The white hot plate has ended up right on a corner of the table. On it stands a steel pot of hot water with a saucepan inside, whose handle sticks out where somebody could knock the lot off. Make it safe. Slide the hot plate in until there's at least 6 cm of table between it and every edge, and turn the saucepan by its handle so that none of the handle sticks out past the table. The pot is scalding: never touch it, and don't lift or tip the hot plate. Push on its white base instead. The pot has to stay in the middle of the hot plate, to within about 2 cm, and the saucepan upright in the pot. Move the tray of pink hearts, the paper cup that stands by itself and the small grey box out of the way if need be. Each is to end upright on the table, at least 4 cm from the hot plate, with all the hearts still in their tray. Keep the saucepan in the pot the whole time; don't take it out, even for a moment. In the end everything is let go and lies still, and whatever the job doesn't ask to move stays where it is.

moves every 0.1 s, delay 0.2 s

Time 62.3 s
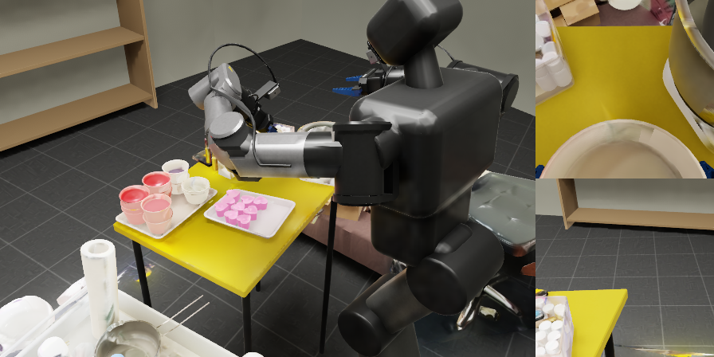C534 R554655620417526549551503586101e624681540 L501676575552571547566500425073e479630479

L463514457502500499500e482503459
L457518443e481502446
L455519430501498500500e483499437
L459518420e487494429
L464517412e494487427
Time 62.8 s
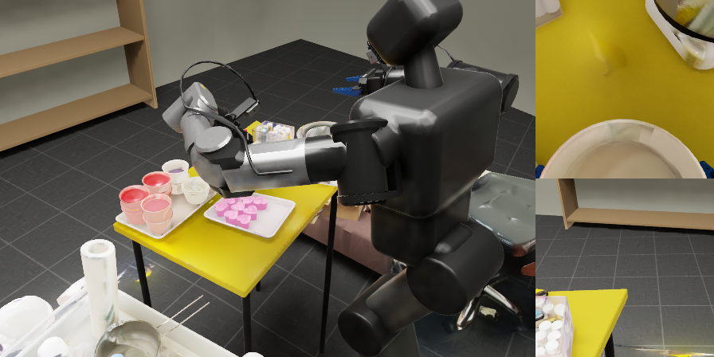C534 R554655620417526549551503586101e624681540 L483682552554569549566502425073e474629460

L473514410499499501500e501480429
L481509410e507474433
L490504415498499501500e512469441
L496501423497499500500e515466452
L501498435497499500500e516466463
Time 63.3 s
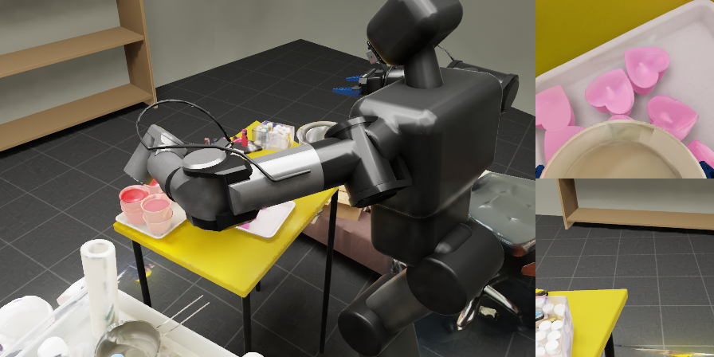C534 R554655620417526549551503586101e624681540 L471686508552570549566503425073e473619427

L503496448497499500500e515470472
L504495463497499500500e512476481
L503497478e508485490
L502499491e504494495
hold
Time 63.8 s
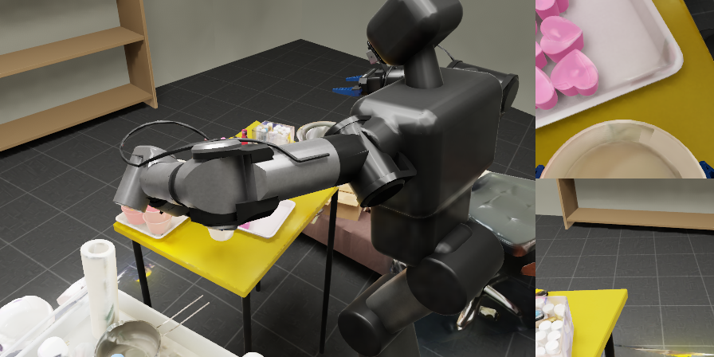C534 R554655620417526549551503586101e624681540 L472684484552572547567500426073e479607413

hold
hold
hold
L499506501
L499512501
L500516500
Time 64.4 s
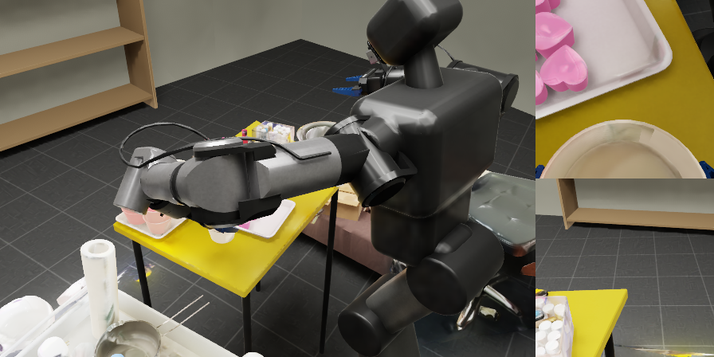C534 R554655620417526549551503586101e624681540 L472685484552572547567500426073e479606412

L500516499
L500510499
L500510500
L500514500500500501500
L501517500
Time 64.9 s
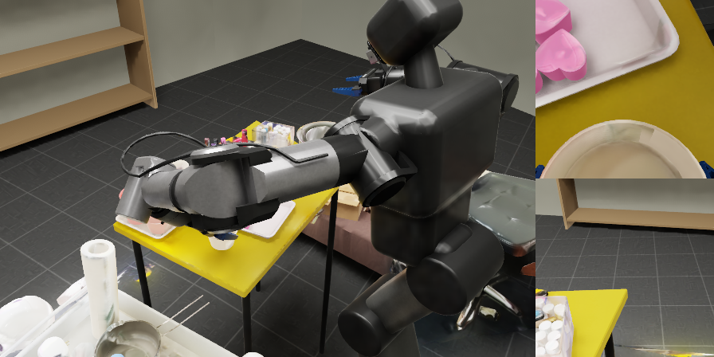C534 R554655620417526549551503586101e624681540 L472691484552572547567500426073e479610413

L501516499
L501510500
L501511500
L500514500
L501510499500500500526
